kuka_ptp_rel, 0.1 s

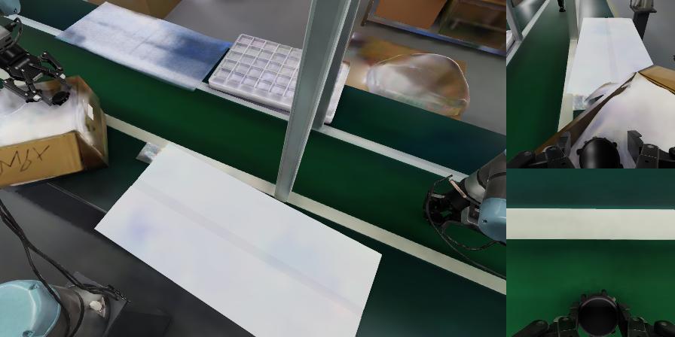R joints 81 -61 100 -129 -90 -9, 622 -347 32, -1 1 -100, 0 100 1, 44. L joints 130 -57 72 -69 -124 -37, 441 735 194, -2 -74 -67, -100 2 0, 66. Camera 160 9 759, 46 21 -87, 43 -90 1

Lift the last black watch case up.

R: PTP_REL {A1 1.18, A2 -2.62, A3 0.87, A4 1.68, A5 0.59, A6 1.17}
R: GRIP(4.8)
L: GRIP(66.3)
